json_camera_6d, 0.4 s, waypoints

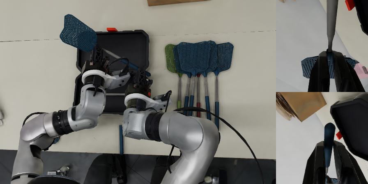R 6 -57 751, 8 -80 59, -36 53 77, 12. L -112 -120 739, -1 -83 56, -40 51 76, 8. Camera 864, -17 -22 -96
{"right": {"position": [0.006, -0.057, 0.751], "rotation": [0.931, 0.275, 0.241, -0.356, 0.530, 0.770], "gripper": 0.012}, "left": {"position": [-0.112, -0.120, 0.739], "rotation": [0.917, 0.211, 0.337, -0.398, 0.514, 0.760], "gripper": 0.008}}

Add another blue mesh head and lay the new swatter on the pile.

{"right": {"position": [0.006, -0.057, 0.751], "rotation": [0.931, 0.274, 0.241, -0.355, 0.530, 0.770], "gripper": 0.000}, "left": {"position": [-0.111, -0.118, 0.742], "rotation": [0.933, 0.213, 0.291, -0.361, 0.548, 0.755], "gripper": 0.000}}
